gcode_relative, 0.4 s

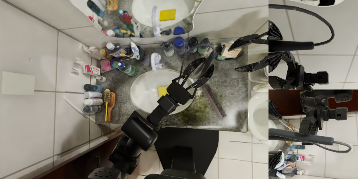R 443 -162 356, -29 94 -18, 96 29 0, 62. L 423 -72 389, 74 -67 0, -67 -74 0, 25. Camera 308 -5 982, 5 29 -95, 2 -96 -29

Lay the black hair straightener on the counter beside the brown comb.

T1 G91 G1 X-16.2 Y60.7 Z-9.7 A0.0 B-0.1 C4.2 S60.2
T2 G91 G1 X0.0 Y0.0 Z0.0 A0.0 B0.0 C0.0 S0.0
